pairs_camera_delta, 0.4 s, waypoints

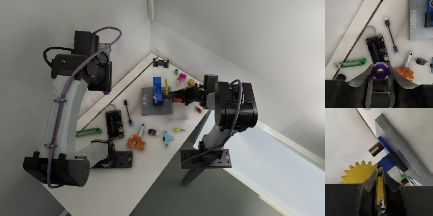R 48 -70 911, -73 -23 64, 4 92 38, 8. L -208 -74 711, 3 -4 100, 100 7 -3, 23. Camera 837, 1 -47 -88

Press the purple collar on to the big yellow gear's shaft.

R: position x=-8 y=+1 z=+0 rotation rx=+0.7 ry=-0.3 rz=+1.1 grip=-8 | L: position x=+0 y=+0 z=+0 rotation rx=+0.1 ry=-0.2 rz=-0.4 grip=-13
